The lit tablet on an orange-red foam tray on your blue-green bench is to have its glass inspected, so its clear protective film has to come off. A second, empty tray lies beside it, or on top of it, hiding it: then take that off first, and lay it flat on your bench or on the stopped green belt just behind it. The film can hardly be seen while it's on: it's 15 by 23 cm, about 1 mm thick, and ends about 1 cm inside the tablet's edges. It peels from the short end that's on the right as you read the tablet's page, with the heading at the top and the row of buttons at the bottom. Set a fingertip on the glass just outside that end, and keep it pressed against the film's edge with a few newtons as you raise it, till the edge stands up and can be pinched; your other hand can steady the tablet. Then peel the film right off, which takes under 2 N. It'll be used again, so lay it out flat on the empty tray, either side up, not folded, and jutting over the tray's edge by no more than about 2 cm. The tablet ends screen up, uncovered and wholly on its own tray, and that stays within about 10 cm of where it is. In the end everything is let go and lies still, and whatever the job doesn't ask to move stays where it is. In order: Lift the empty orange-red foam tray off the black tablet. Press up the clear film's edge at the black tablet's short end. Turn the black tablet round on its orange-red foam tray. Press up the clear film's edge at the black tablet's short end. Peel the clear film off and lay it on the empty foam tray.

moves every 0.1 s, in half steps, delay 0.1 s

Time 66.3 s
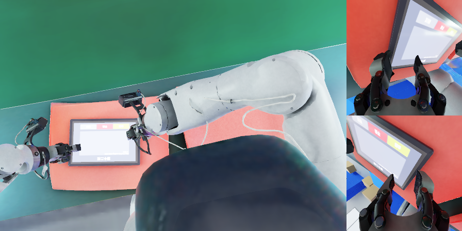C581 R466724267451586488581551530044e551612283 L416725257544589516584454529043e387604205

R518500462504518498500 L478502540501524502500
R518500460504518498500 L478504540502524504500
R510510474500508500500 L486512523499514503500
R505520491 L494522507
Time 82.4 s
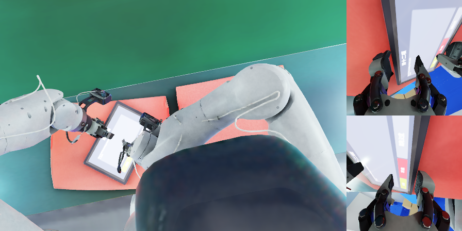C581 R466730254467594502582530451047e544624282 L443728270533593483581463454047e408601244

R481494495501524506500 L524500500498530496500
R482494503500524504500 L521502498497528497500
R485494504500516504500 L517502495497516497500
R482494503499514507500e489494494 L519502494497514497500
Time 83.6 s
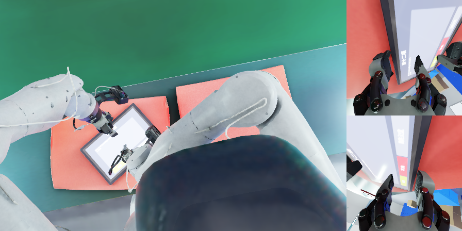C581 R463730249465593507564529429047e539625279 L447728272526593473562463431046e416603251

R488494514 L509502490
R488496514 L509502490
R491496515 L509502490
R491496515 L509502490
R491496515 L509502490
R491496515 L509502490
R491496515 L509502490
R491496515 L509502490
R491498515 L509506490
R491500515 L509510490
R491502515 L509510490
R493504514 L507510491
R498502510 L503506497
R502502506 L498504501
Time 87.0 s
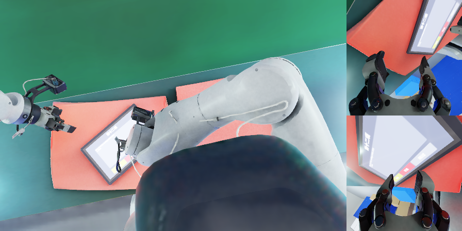C581 R467722258474596497595525482046e543611279 L414705274542590494580460455075e396595222

R506500528507480495500e506504504 L450490489505474496507e472510445
R505500531507480495500e507508506 L452490490505474496512
R507500525504470494500 L443482490507468495511
R502500525503482497500 L451490488503476497507
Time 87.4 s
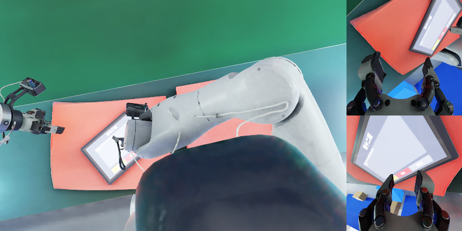C581 R468722261478597495597522499046e543611279 L405702272545589504585459468088e392596213

R506500528506480493500 L452488490505474496512
R509502531507468491500 L441482489506468493511
R506500528507480495500 L451490488505474496507
R507500527507480495500 L453488492505474496512e486522447
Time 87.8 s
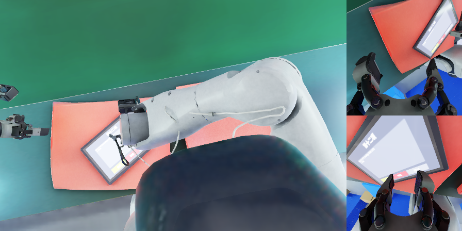C581 R468722265482598495597518515046e541610278 L395699270547587515588456481099e389598203

R508500529506470493500 L441482489506468493511e487526438
R506502528504480494500 L452490490505476496508
R506502530506482493500 L456490493505476496512
R510502528506476493500 L452486490505472496511
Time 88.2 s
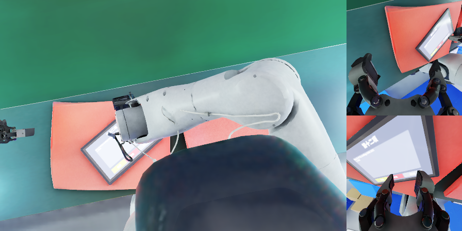C581 R470722269488599493593514534046e539609277 L386696269546584528588453496116e387601194

R507500527507478495500e497500497 L451490486503474497507
R506500530507474495500e497504499 L473496494501488497500
R506500530506468493500 L490500498
R508502534508468492500 L497502499
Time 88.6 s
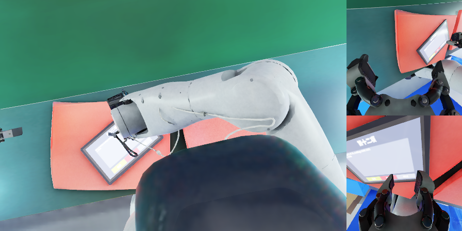C581 R470722272492599494585510551046e537609276 L381694268545583532588452502119e387601192

R508504534508472492500 L498504496
R507504525507482495500e503518507 L498504496
R504508520505492496500e513528516 L498504496
R501512506497498499500 L498504496
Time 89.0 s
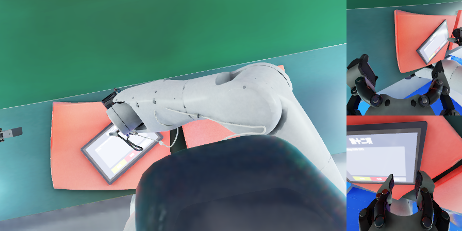C581 R471723276497600497577504563046e536610275 L381694268545583532588452502119e387601192

R501514506500498500500 L497502499
R502514510502496499500
R505516511
R504514509502498499500e508522509
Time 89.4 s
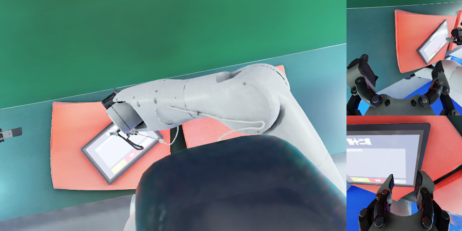C581 R471725277497600497576505565046e536613276 L381694268545583532588452502119e387601192

R503508507e508518509
R502502504
R501500506
R501500506
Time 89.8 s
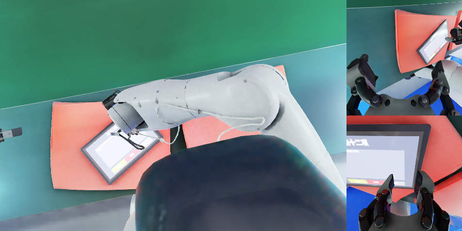C581 R471727277497600497575505566046e537615277 L381695268545583532588452503119e387601192

R502500506
R502500504
R502500504
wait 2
R502508504502500499500
R501516508504498498500
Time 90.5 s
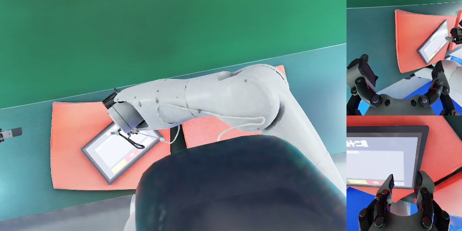C581 R471727278497600497576504565046e537615277 L381695268545583532588452503119e387601192

R502516506
R500512500
R499510498
R500508500e504514505
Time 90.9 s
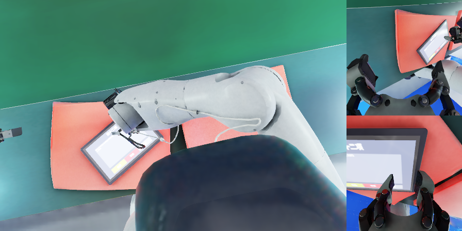C581 R472729278497600499575503566046e536617277 L381695268545583532588452503119e387601192

R500508500e507514506
R499506498
R497504497500502500495
R497502497500500500495
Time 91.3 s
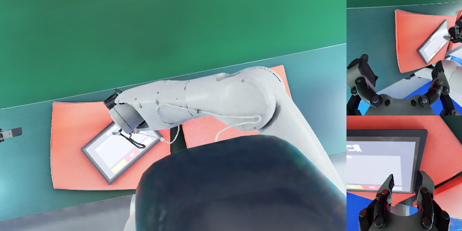C581 R472730279498600499575502566045e537618277 L381695268545583532588452503119e387601192

R497502497502500499495
R496502495502500499494
R496500495501500497494
R498500496501500497494
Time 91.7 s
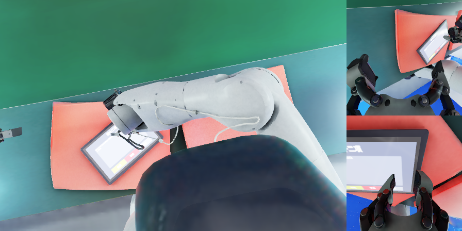C581 R471730278499600500576501565040e536619277 L381695268545583532588452503119e387601192

R497502497502498499495
R496502495502498499495
R496502495503498497507
R495500493
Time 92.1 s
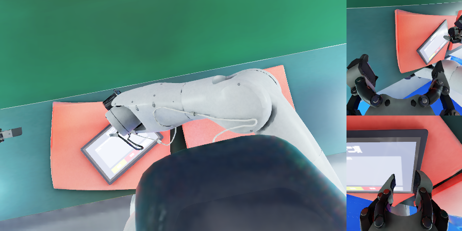C581 R471730278501600501576498565039e535618276 L381695268545583532588452503119e387601192

R495500493504498498500
R496500495503498497500
R496500495508498492500
R496500495510498489500
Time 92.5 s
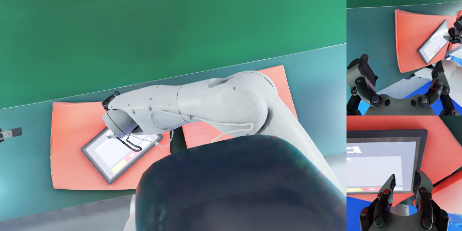C581 R471730278505600505576493565039e532619274 L381695268545583532588452503119e387601192

R496498495514498483500
R498496496519498479500
R495498493518500481500
R492498486513502484507
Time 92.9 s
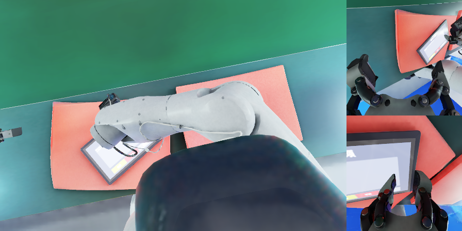C581 R472728280519596520572473564037e528625271 L381695268545583532588452503119e387601192

R493502483503502492500
R493504483
R497502493503502501507
R500500496
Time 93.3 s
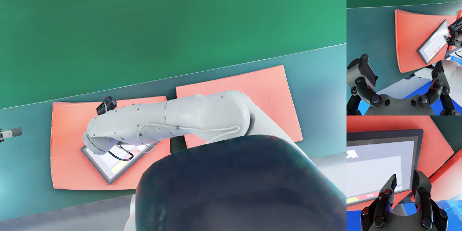C581 R471729278522596520572470563034e528631271 L381695268545583532588452503119e387601192

hold
R501500497504500498507
hold
hold
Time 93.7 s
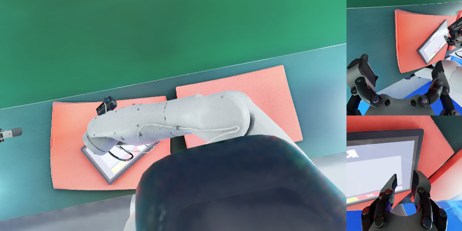C581 R471729278522595520571470563031e528631271 L381695268545583532588452503119e387601192

R498500496502502499507
hold
hold
R500500500504502500507
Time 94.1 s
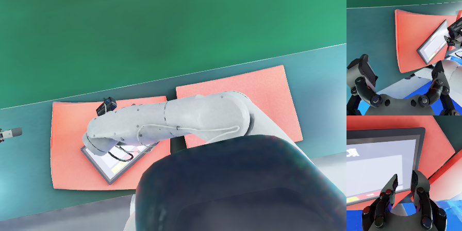C581 R471729278522595520571470564029e528632270 L381695268545583532588452503119e387601192

hold
hold
hold
hold
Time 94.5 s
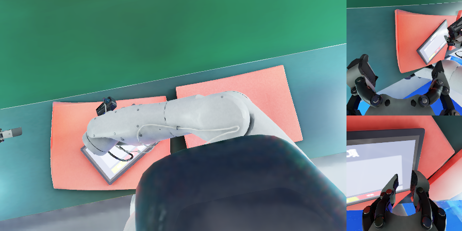C581 R471729278522595520571470564027e528632271 L381695268545583532588452503119e387601192

R500496500498500501514
R500492500497500503514
R501494502491500510511
R503498503486500517500e540486533
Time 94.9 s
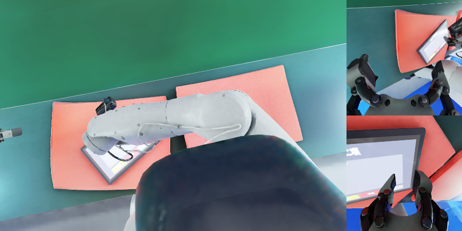C581 R470728278519597517572474565040e531631273 L381695268545583532588452503119e387601192

R507502506481502521500e552488539
R509500511481502521500
R508502509481502521500
R506504504481502521500
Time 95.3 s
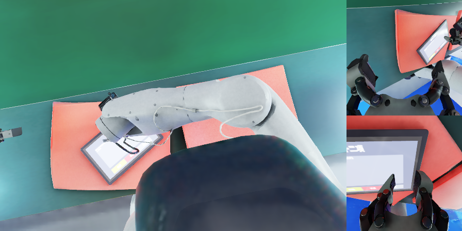C581 R471728278504600504574495567040e539630279 L381695268545583532588452503119e387601192

R506506499486502513500e529488516
R507506501493502505500e504476505
R506502508
R503500503
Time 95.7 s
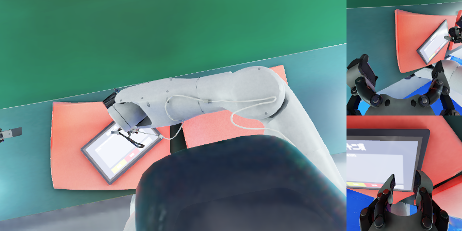C581 R471729278497600497575504566040e544629282 L381695268545583532588452503119e387601192

hold
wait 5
R502502499500500500508
R502502499500500500508
R502504499500500500505
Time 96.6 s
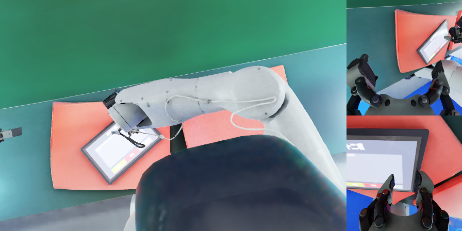C581 R471729278497600497575504567047e543628281 L381695268545583532588452503119e387601192

R503506501e487476495
R502506499e482470493
R501504508
R499504503
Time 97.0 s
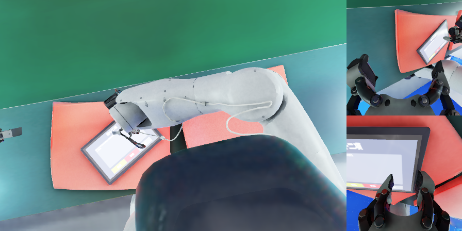C581 R472730278497600497575504566047e542625281 L381695268545583532588452503119e387601192

R498504501
Re489486494
Re491486495
hold
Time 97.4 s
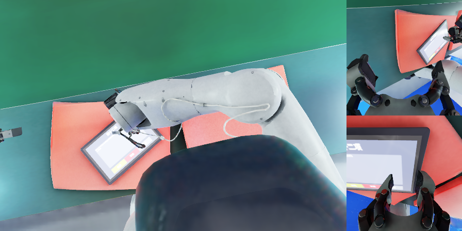C581 R472730278498600497575504566049e541624280 L381695268545583532588452503119e387601192

hold
hold
R498502501501498502495
R498502501501498502495
R498502501501498502495
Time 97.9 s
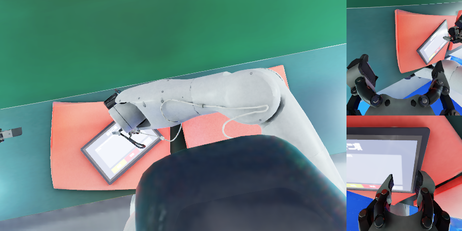C581 R472730278498600497575504566046e540623280 L381695268545583532588452503119e387601192

R496502500501500502494e492494497
R496502500501500502495e491494495
R496502500500498500494
R495502498501498502494
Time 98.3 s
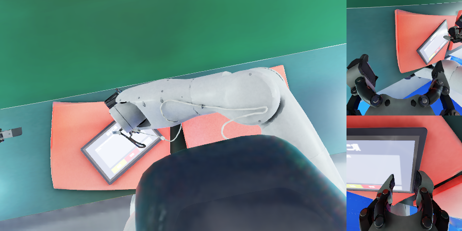C581 R472730278498600498575503566042e540622279 L381695268545583532588452503119e387601192

R494502496499498503495
R494502496499498503494
R494502496499498503495
R496502495499498503494
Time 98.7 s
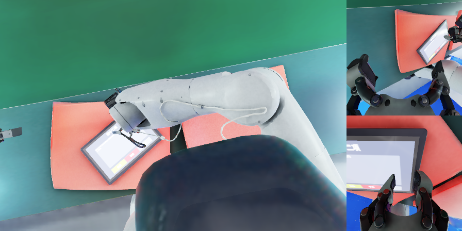C581 R472730279498600498575503566038e540622279 L381695268545583532588452503119e387601192

R496502495498498501494
R496502495498498501495
R496502495500498500494
R496502495501500502494
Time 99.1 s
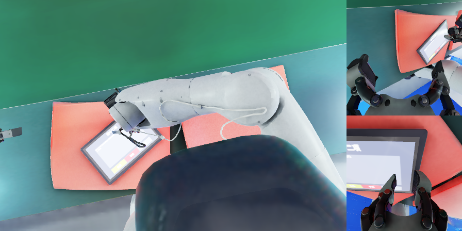C581 R472730279498600498575503566034e540622279 L381695268545583532588452503119e387601192

R496502495499500503495
R496502495499498503507
R496502495
R496502495
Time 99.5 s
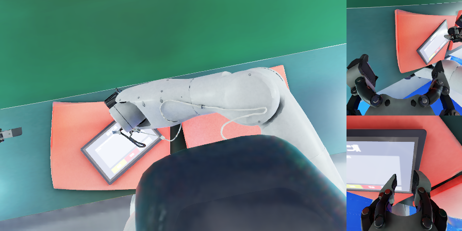C581 R472730279498600498575503566033e539622279 L381695268545583532588452503119e387601192

R495502493
R495502493500498500500
R495502493501498497500
R495500493503498497500
R495500493503498497500
R495500493503498497500
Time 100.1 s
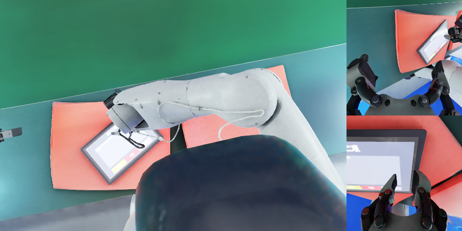C581 R472730279500600500575500566033e537622278 L381695268545583532588452503119e387601192

R495500493505498496500e478486483
R495498493505498496500e475484482
R493498494505498496500
R495496493505498496500
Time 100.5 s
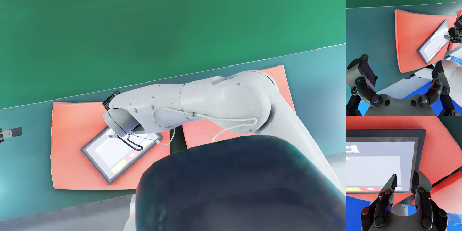C581 R472730279504600504575494566033e534620276 L381695268545583532588452503119e387601192

R494494492
R492490492
R492488492
R492488491500500500507
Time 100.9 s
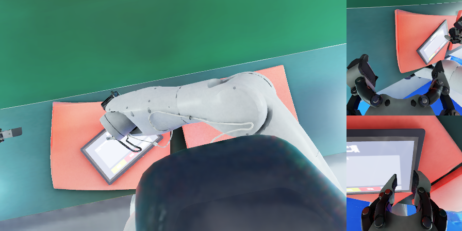C581 R472728279506600506574492566032e533619275 L381695268545583532588452503119e387601192

R492488491
R492490491
R492490491
R493494490
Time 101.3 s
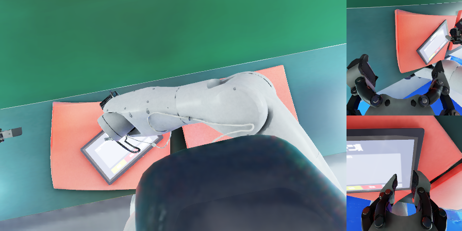C581 R471727278506600506575491566031e533618274 L381695268545583532588452503119e387601192

R494496492496498502507
R495498493
R495500493
R495500493
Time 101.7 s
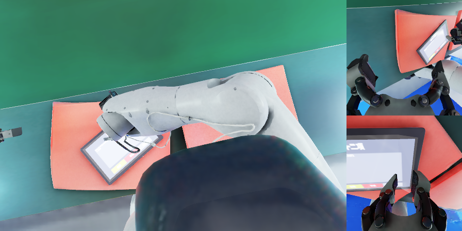C581 R471726278506600506574492566030e533617274 L381695268545583532588452503119e387601192

R495500493
R495500493
R495500493
R495500493
R497500493
R498500494
R498500494
R498502496
R498502496
R498500496
R498500496
R498500496
R498500496
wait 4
R501502497500500500514
R502504499500500500511
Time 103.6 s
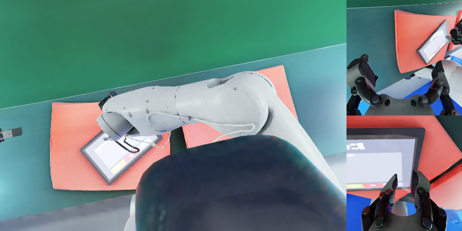C581 R470726278505600505574493567034e533617275 L381695268545583532588452503119e387601192

R503506503497500503510
R506506508494500507500
R508508508488502514500
R508508509486502517500
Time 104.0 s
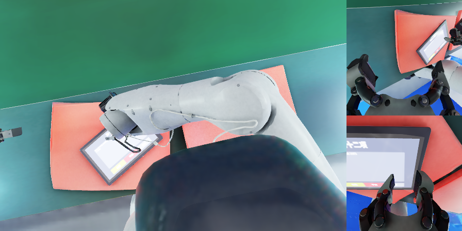C581 R470727277499600500574501568044e537619277 L381695268545583532588452503119e387601192

R508504508481502521500
R508502508476502526500
R507498506474502526500
R507496506474504526500e553506523
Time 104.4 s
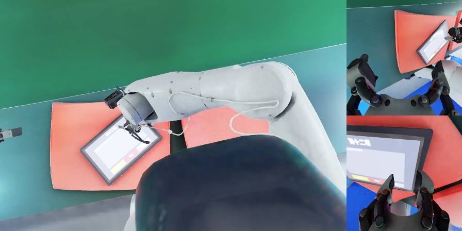C581 R470728277482597484571525566044e547621283 L381695268545583532588452503119e387601192

R504494505475502528500e547504517
R508496508476502526500
R508494508483502516500
R504492505491504508500
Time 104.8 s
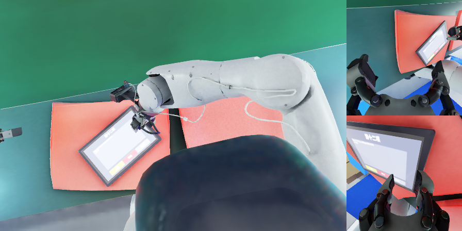C581 R470726276465588468565548559044e554622286 L381695268545583532588452503119e387601192

R502492506497502503490e494476496
R505494507500502500490e484470494
R507498506503498497479
R504500505504500498484
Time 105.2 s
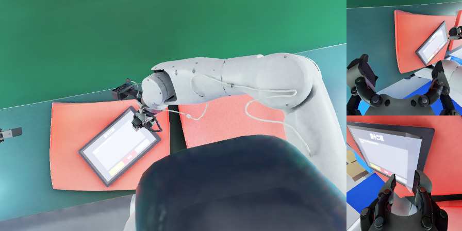C581 R470724277463587466564550558031e555620286 L381695268545583532588452503119e387601192

R504504505502500499477
R507506506501500497485e484484494
R508510509501500497484e482484493
R512514517505500496492
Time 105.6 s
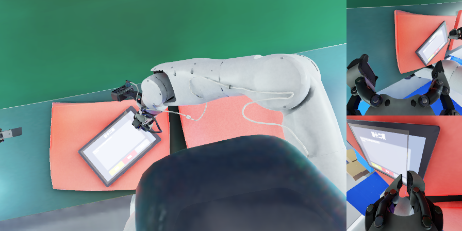C581 R469725275463586465564551558001e553619285 L381695268545583532588452503119e387601192

R510510518
R507504512
R507502512
R507502512e494488496
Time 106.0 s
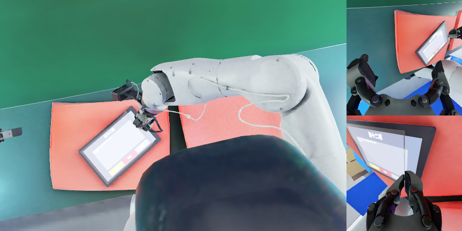C581 R470725276463586466564551558000e552618284 L381695268545583532588452503119e387601192

R507504510e494490496
R507504512
R504502509
R504502509
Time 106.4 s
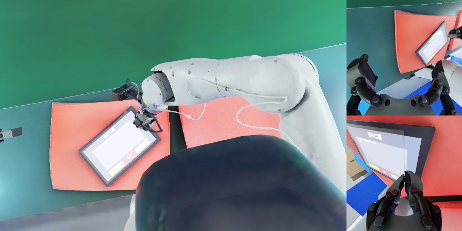C581 R470725276463586466564550558000e551617284 L381695268545583532588452503119e387601192

R504502509
R503502507
R502502506
R502502506
R502502504
R502502504
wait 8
R500488500
R497474497
